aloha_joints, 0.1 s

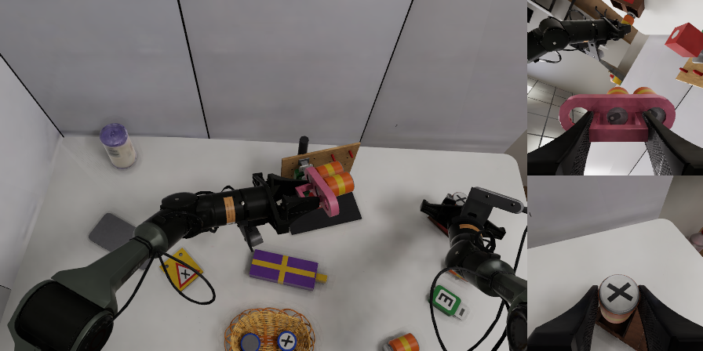R joints -6 112 -50 30 -26 -18, 469 -394 95, 77 -27 -58, -33 -94 0, 38. L joints -25 114 -73 71 -52 100, 398 -50 256, 28 -95 -15, 81 31 -49, 48. Camera 76 8 942, 46 3 -89, 5 -100 -1
[-0.436, 1.997, -1.268, 1.239, -0.912, 1.750, 0.48, -0.110, 1.961, -0.871, 0.522, -0.459, -0.316, 0.38]

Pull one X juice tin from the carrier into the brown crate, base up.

[-0.436, 1.997, -1.268, 1.239, -0.912, 1.750, 0.03, -0.098, 1.977, -0.860, 0.525, -0.495, -0.316, 0.00]
